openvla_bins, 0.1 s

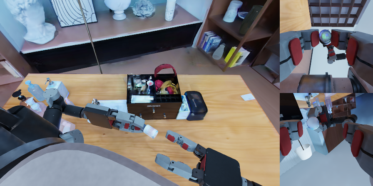R 93 206 522, -88 -35 32, -45 45 -77, 104. L 14 148 592, 97 18 -15, -2 -60 -80, 25. Base. Head 27 52. Camera 790, -1 -62 -79

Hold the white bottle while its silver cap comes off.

131 127 134 118 127 140 252 128 128 128 128 128 128 58 128 128 128 128 128
